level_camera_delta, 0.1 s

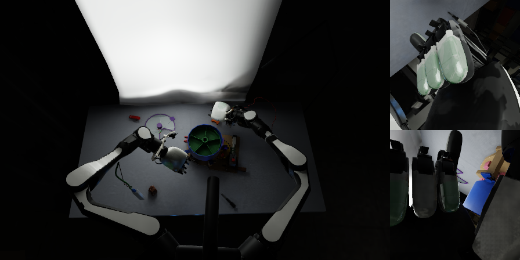R 140 1151 596, -15 96 -21, 86 2 -52, 54, tips 43 109 67, 48 34 77, 19 76 -1, 32 72 -13, 47 73 -29. L -90 1080 331, -4 99 -10, 88 -1 -47, 39, tips 13 -104 68, 19 -41 74, 9 -76 -4, 27 -74 -14, 44 -77 -30. Camera 1209, 0 91 42, 100 0 0

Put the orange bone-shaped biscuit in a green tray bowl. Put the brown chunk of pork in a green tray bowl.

R481512505504500496507 L451527458493516506512t500498500i500501500l500500500
